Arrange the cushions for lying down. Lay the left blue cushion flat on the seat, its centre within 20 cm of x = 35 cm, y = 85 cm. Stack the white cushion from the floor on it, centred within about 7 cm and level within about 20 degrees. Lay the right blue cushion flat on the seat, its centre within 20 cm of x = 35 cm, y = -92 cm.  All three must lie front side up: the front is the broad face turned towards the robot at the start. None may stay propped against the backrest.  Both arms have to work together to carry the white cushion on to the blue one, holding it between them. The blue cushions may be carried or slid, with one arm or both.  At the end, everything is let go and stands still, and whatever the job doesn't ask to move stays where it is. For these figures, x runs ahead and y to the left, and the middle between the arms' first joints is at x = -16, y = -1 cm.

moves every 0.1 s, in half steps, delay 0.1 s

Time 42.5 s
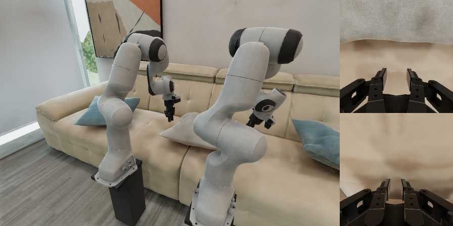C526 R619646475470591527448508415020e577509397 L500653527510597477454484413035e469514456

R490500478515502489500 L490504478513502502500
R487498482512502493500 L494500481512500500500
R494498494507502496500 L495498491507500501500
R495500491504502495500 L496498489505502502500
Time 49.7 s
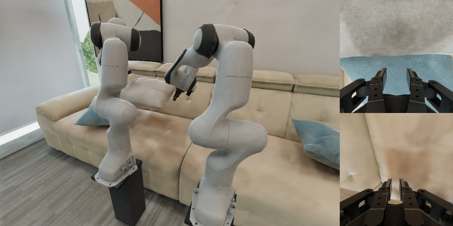C526 R506610534470582549457534417015e547508407 L400604563500600505465505406035e438504452

R407494527505496504500 L456494504501498497500e486506512
R406494525505496504500 L457494501e483504510
R406494525505496504500 L455496502501498497500
R405494526505496504500 L457494506501498497500
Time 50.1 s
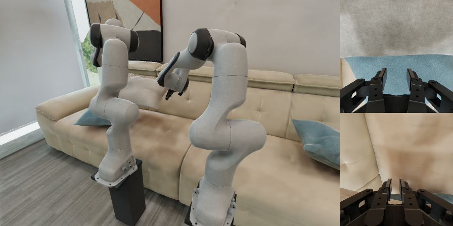C526 R492610538468580551458536416015e542511412 L385602564498600507467506406035e435506456

R409494526505496504500 L460496507501498497500
R406494525505494504500 L457496506501500497500
R404494525505494504500 L456496504501498497500
R404492525506494503500 L456496504
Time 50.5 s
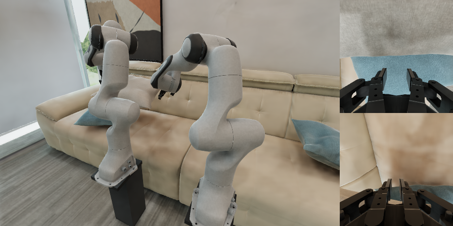C526 R478610543465578551460537416015e536515417 L370600565496599510470509405035e433508460

R404494525505496504500 L457498506500498496500
R405492524506496506500 L458498508502500495500
R405492524506496506500 L458498508502498496500
R405492524506494503500 L457498506
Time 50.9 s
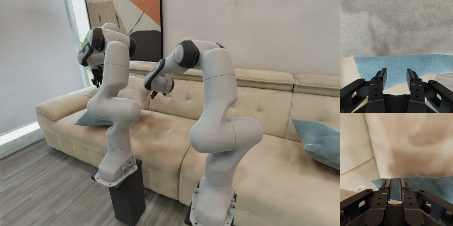C526 R464611547463576553462539416015e530521421 L356599566494599513472511404035e430511465

R405492524506496503500 L458498508500500496500
R404492522505496504500 L458498508502500495500
R404492522505494504500 L458498508502498495500
R404492522505494504500 L457498508502498495500
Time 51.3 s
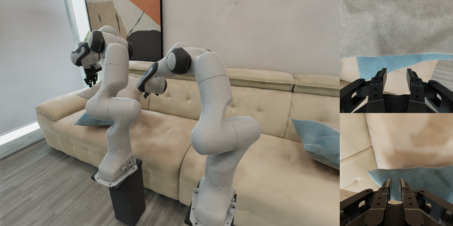C526 R450611551461574554464541416015e522527424 L341597567492599515475513404035e425515470

R404492522506496506500 L458498510500500496500
R405494519506496506500 L456500511502500495500
R405492519505494504500 L455502509502498495500
R406490521505494504500 L455502509
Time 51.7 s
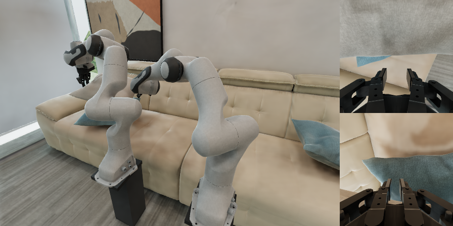C526 R435612555458572555465543417015e515536428 L327595568491598518477515404035e419521474

R410498519505496504500 L461508513500500496500
R419504516506496503500 L470512512502500495500e462526510
R428504511504496502500e473560513 L478516510e467522507
R438498508e481552511 L487512510
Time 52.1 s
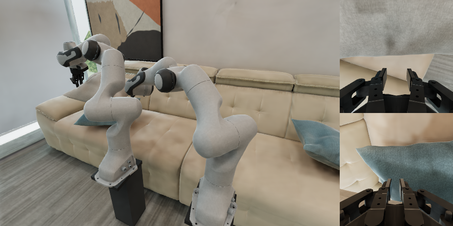C526 R423614559456571555467544417015e508547430 L314596569490598519479517404035e411527478

R455490502 L505508509
R466498501505498504500 L514518508499502494500
R466504496 L516524505
R463508496 L512528505
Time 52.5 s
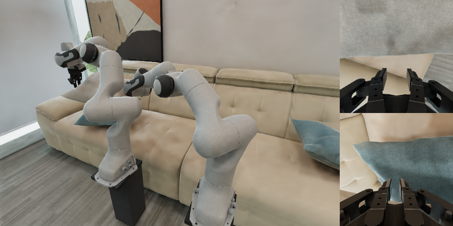C526 R419616561456571555467545417015e506554432 L310597570489597520479517404035e407530479

R466504496 L514524508
R470492496 L520514507499502494500
R472492495 L520514507499502494500
R469498494 L518518504497502495500
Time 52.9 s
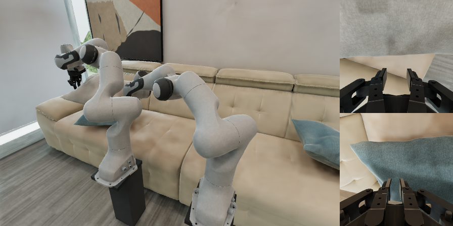C526 R417618562455570556467545417015e505558433 L309600570489597520479518404035e406532479

R467504494 L517524506497502495500
R469500494 L517522506499502494500
R473494492 L522516506499502494500
R474492491 L524512505499502494500
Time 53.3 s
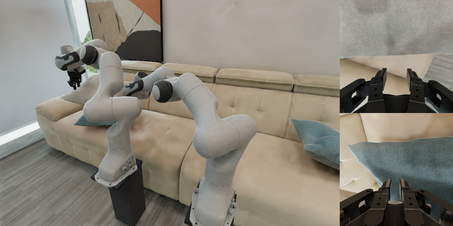C526 R416620562455570556467545417015e505560433 L307602570489597520480517404035e406533480

R474494490 L525512504499502494500
R474494490 L525512504498502492500
R474494490 L525512504498502492500
R476492490 L525512504498502492500
R476492490 L525512504499502494500
R474492491 L525512504499502494500
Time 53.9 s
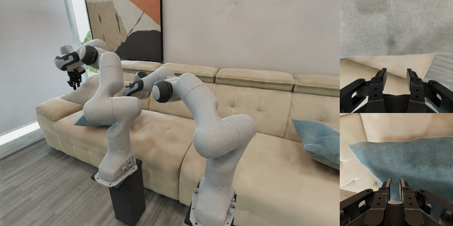C526 R416620562455570556467545417015e505560433 L307602570489597520480518404035e405533480

R484494488 L515510506499502494500
R493496488 L506508506499504494500
R508498486 L492506507497502495500
R524502489 L478504506
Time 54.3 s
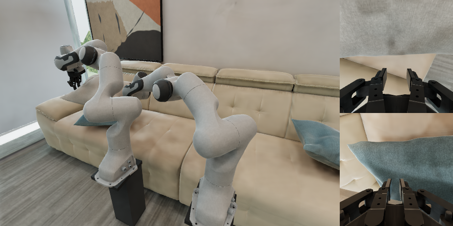C526 R416620561455569556466545417015e506558433 L307602571490597520479518404035e404534480

R545492482 L466478501
R558480472 L463456496
R539480471 L476462495
R529474470498496501500 L494464494501500497500
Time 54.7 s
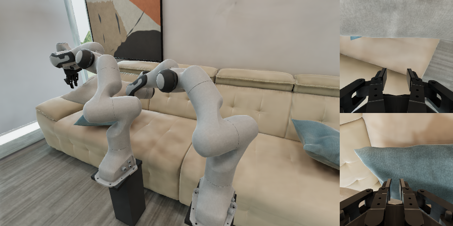C526 R425616558454569556466545417015e511547432 L301596571491598520479517404035e399538480

R526466469498496504500 L503460494
R537438463495492507500 L517436486502500496500
R537422460493490508500 L529426479502498495500
R528414464491486512500 L547436478501498493500
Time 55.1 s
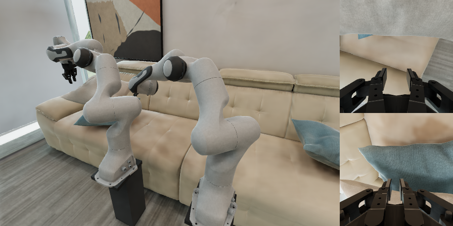C526 R431606552450568553467542415015e520534429 L303585569493597522480520404035e399535478

R524412466490484515500 L556444482498496492500
R519404469489482518500 L563442478499496489500
R521400472490480519500 L562438476499496489500
R518404471489480520500 L562440476499496489500
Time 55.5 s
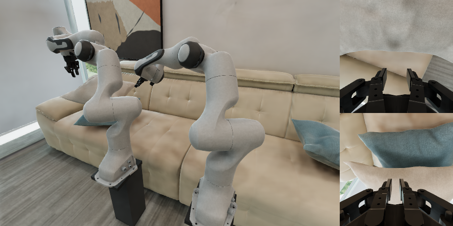C526 R436585546437565543472533410015e534524425 L315572566498598522483521404035e405525473

R516404472489482520500 L562444479500498491500
R514414476491484517500 L556452482500498491500
R511422478493484516500 L549456481500496491500
R506450483493488511500 L533470486499498494500
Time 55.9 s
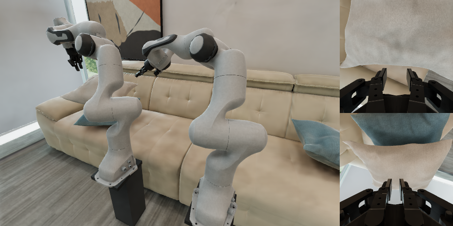C526 R439565541425558531479524405015e543519422 L327560563505597523487523404035e410517467

R507466489495492507500 L523482492
R502488495 L509496495
R496498498 L502500496
R500504500 L498502497
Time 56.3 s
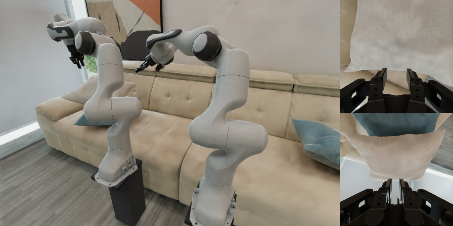C526 R440559539421556526482520404015e546518421 L332556561507597523487523404035e412515465

L498502497
hold
hold
hold
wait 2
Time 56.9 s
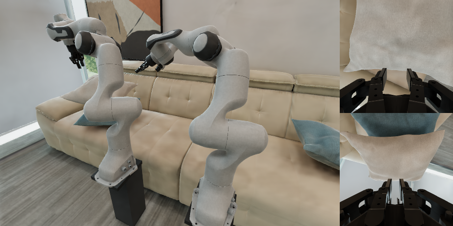C526 R440559539421556526483520404015e546518421 L331556561506597522487523403035e412515465

hold
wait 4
R498500501500500500540 L500500500500498500540
R498500501500500500540 L500500500500498500540
R500500500500500500540 L500500500500500500540
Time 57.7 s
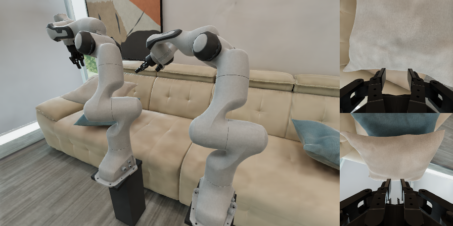C526 R440559539421556526483520404022e546518421 L332556561506597522488523403043e412515465

R502500499500500500540 L498502501500500500537
R502500499500500500540 L498502501500500500528
R499500498500500500540 L498500501500500500518
R499500498500500500534 L498500501500500500509
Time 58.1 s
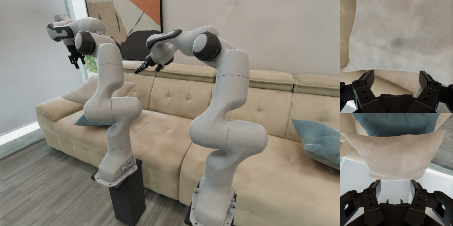C526 R440559539421555526483520404055e546518421 L332556561507597522488523403080e412515465

R499500498500500500525
R500500500500500500517
R500500500500500500509
hold
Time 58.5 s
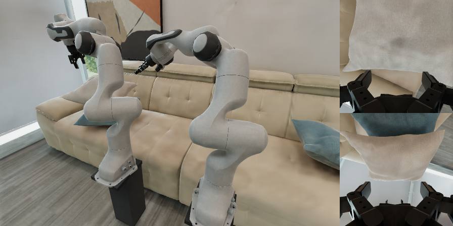C526 R440559539421555526483520404085e546518421 L331556561506597522488523403085e412515465

hold
hold
hold
hold
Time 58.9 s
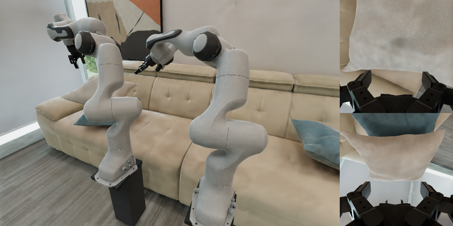C526 R440559539421555526483520404085e546518421 L331556561507597522488523403085e412515465

hold
hold
hold
hold
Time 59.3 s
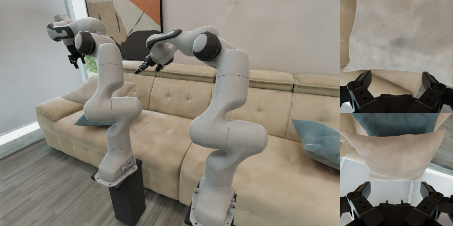C526 R440559539421555526483520404085e546518421 L331556561507597522488523403085e412515465

hold
hold
hold
hold
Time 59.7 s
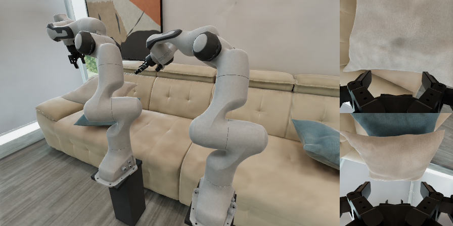C526 R440559539421555526483520404085e546518421 L331556561507597522488523403085e412515465

done
